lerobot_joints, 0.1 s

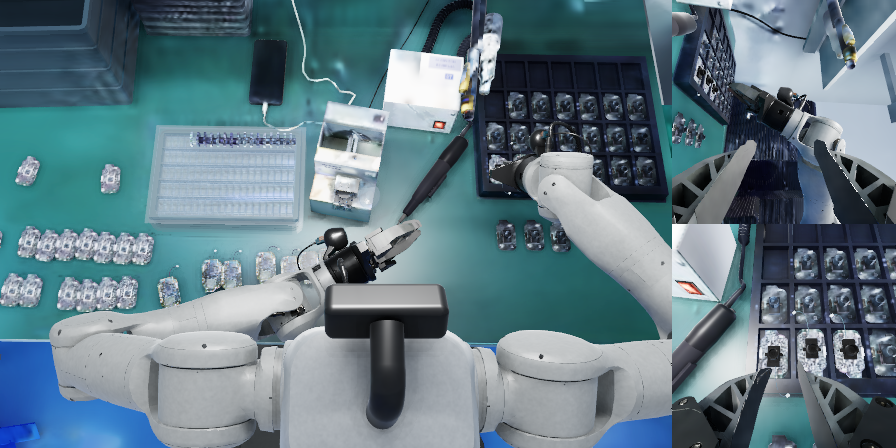R joints -65 -18 47 -114 108 40 -47, 444 -305 102, 50 0 -87, -1 -100 -1, 29. L joints 74 -39 -13 -119 -125 -11 -26, 282 -86 199, 50 -86 12, 0 14 99, 56. Camera -45 48 1195, 32 0 -95, 1 -100 0
{"right_j1.pos": -64.5, "right_j2.pos": -17.7, "right_j3.pos": 47.4, "right_j4.pos": -113.8, "right_j5.pos": 108.0, "right_j6.pos": 40.2, "right_j7.pos": -47.2, "right_grip.pos": 35, "left_j1.pos": 74.3, "left_j2.pos": -38.6, "left_j3.pos": -12.7, "left_j4.pos": -119.1, "left_j5.pos": -125.1, "left_j6.pos": -10.6, "left_j7.pos": -25.8, "left_grip.pos": 69}

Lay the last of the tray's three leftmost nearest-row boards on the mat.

{"right_j1.pos": -65.4, "right_j2.pos": -13.3, "right_j3.pos": 48.6, "right_j4.pos": -116.9, "right_j5.pos": 110.3, "right_j6.pos": 39.3, "right_j7.pos": -46.8, "right_grip.pos": 36, "left_j1.pos": 74.3, "left_j2.pos": -38.6, "left_j3.pos": -12.7, "left_j4.pos": -119.1, "left_j5.pos": -125.1, "left_j6.pos": -10.6, "left_j7.pos": -25.8, "left_grip.pos": 68}
